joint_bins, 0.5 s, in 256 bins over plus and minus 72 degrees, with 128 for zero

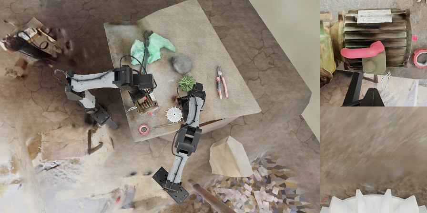R joints 28 136 109 -74 -15 56, 343 -79 15, -28 14 -95, -49 -87 2, 98. L joints -43 91 102 -93 -3 -22, 213 121 245, 13 -4 -99, -37 -93 -1, 0. Camera 35 -193 1334, 18 17 -97, 69 -72 0

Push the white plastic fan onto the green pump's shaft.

132 123 120 133 127 132 255 128 128 128 128 128 128 0
